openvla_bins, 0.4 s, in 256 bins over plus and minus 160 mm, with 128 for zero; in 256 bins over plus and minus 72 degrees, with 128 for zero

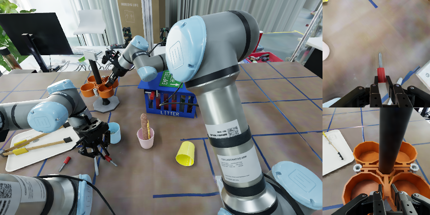R -293 -126 876, -65 50 57, 11 -68 72, 22. L -229 193 651, 29 84 46, -58 54 -61, 16. Camera 651, -2 -73 -68

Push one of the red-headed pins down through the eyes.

128 128 128 128 128 128 1 116 84 135 150 139 142 1
